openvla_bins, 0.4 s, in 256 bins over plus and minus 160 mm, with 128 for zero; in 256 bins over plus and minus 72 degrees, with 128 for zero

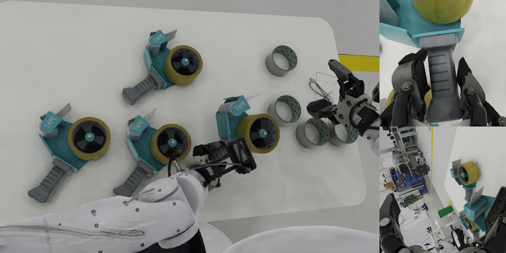R 286 -97 745, -54 -66 53, -6 65 76, 114. L 66 69 792, 42 -33 85, 42 90 14, 36. Camera 848, 24 -25 -94

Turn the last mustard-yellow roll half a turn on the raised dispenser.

123 137 122 154 173 83 243 136 163 171 113 139 118 0
